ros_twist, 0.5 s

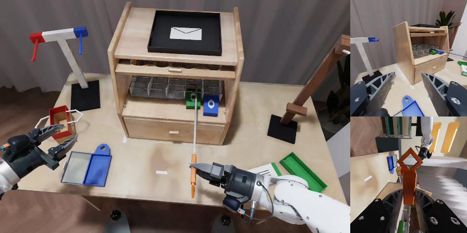R 325 -78 214, 30 94 -13, 0 14 99, 24. L 392 295 253, 82 -52 -26, -54 -84 0, 60. Camera 83 -40 821, 56 3 -83, 5 -100 0

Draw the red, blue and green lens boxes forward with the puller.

right_twist: {linear: {x: -0.107, y: 0.010, z: 0.005}, angular: {x: 0.28, y: -0.02, z: -0.01}}
right_gripper: {position: 0.000}
left_twist: {linear: {x: 0.000, y: 0.000, z: 0.000}, angular: {x: 0.00, y: 0.00, z: 0.00}}
left_gripper: {position: 0.060}
